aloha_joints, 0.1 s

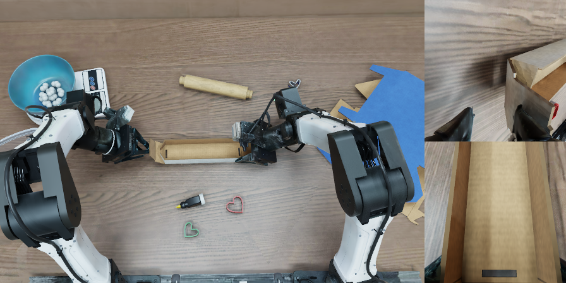R joints 15 119 63 -21 -47 -73, 336 -44 15, -5 75 -66, 100 5 -2, 55. L joints 11 113 67 -51 42 9, 327 196 50, 3 -67 -74, 7 -74 67, 28. Camera 26 22 900, 36 0 -93, -2 -100 -1
[0.185, 1.975, 1.172, -0.894, 0.727, 0.150, 0.31, 0.259, 2.083, 1.094, -0.370, -0.824, -1.276, 0.61]

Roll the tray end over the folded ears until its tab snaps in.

[0.179, 1.969, 1.167, -0.889, 0.728, 0.144, 0.30, 0.259, 2.080, 1.093, -0.368, -0.828, -1.275, 0.57]
